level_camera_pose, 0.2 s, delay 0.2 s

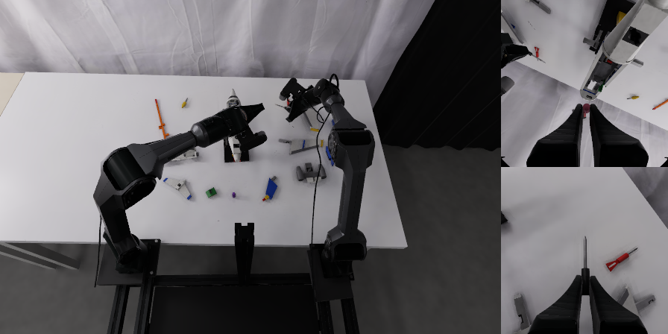R 170 830 732, -37 83 41, 56 -16 82, 9. L -19 695 571, 5 74 67, -90 32 -29, 8. Camera 918, 2 87 49, 100 -2 0
R543707433463583541556484582009 L495674393505574567410532471008

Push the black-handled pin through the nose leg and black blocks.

R556708440491579560555454569000 L494674398504578562432548444000
